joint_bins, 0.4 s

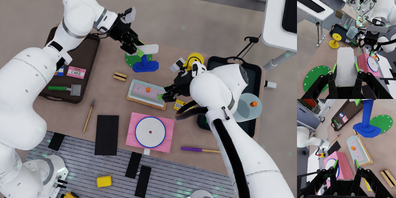R joints 18 -3 2 -124 51 116 -62, 459 -85 189, -17 67 -72, 79 -34 -50, 62. L joints -25 27 15 -86 -64 99 76, 621 47 225, -20 -81 -55, -85 -13 50, 63. Camera 232 -73 1048, 21 5 -98, 22 -98 0

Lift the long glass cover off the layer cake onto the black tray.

138 134 139 136 92 151 119 168 125 136 132 134 149 150 169 66
